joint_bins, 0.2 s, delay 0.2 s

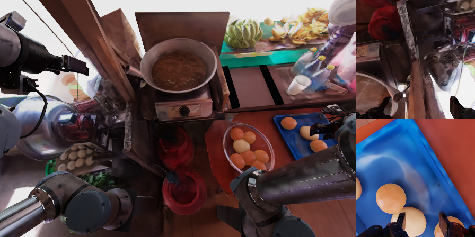R joints 35 -79 126 -143 -85 -39, 405 -599 130, 14 -3 -99, 25 97 1, 54. L joints 73 -127 111 -103 -81 -15, 374 371 513, 49 1 -87, -1 100 1, 87. Camera 73 2 843, 45 9 -89, 11 -99 -5

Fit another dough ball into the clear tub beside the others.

115 139 121 126 130 106 158 128 128 128 128 128 128 255
